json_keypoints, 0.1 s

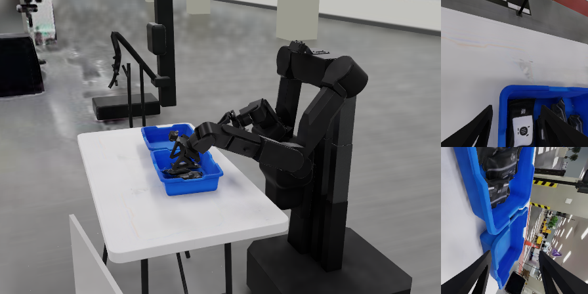R 375 -125 160, 85 -28 -45, 46 -1 89, 55. L 639 117 150, 63 -38 -67, -11 -91 41, 56. Camera 1047 1677 791, -33 -88 -34, -94 35 0
{"right": {"points": [272.4, -91.7, 213.1, 357.2, -124.3, 126.1, 392.0, -125.3, 193.1]}, "left": {"points": [562.6, 162.4, 231.0, 634.3, 82.3, 165.5, 642.8, 150.8, 134.8]}}

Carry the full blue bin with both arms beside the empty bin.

{"done": true}
